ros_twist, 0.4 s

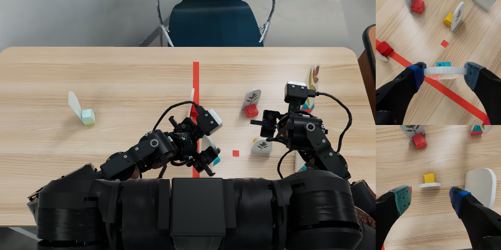R 288 -217 186, 53 -5 -84, -14 -99 -3, 45. L 246 -45 170, 40 -59 -71, -84 -55 -2, 47. Camera -105 11 940, 46 0 -89, -1 -100 0

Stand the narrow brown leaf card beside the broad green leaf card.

right_twist: {linear: {x: 0.142, y: 0.248, z: -0.044}, angular: {x: 0.07, y: 0.19, z: 0.29}}
right_gripper: {position: 0.046}
left_twist: {linear: {x: 0.051, y: 0.285, z: 0.000}, angular: {x: -0.01, y: 0.02, z: 1.07}}
left_gripper: {position: 0.002}
